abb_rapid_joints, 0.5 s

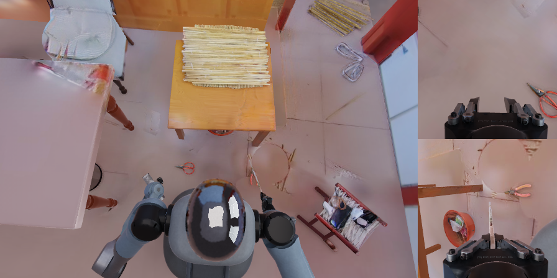R joints -144 66 45 137 119 1 15, 138 -272 443, 61 12 -79, -79 1 -61, 8. L joints 98 -58 -24 -111 -76 19 -53, 188 361 261, 26 22 -94, 62 -79 -1, 45. Camera 48 17 1706, 29 2 -96, 6 -100 0
T_ROB_R: MoveAbsJ [-143.6,65.8,44.8,136.7,119.1,0.9,15.0], vmax, fine, tool0;
T_ROB_R: g_MoveTo 7.8;
T_ROB_L: MoveAbsJ [98.3,-58.3,-24.2,-111.2,-76.2,19.2,-53.1], vmax, fine, tool0;
T_ROB_L: g_MoveTo 44.7;

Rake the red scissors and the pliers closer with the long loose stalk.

T_ROB_R: MoveAbsJ [-150.5,63.2,48.3,130.5,104.5,-9.0,-8.0], vmax, fine, tool0;
T_ROB_R: g_MoveTo 0.0;
T_ROB_L: g_MoveTo 43.6;
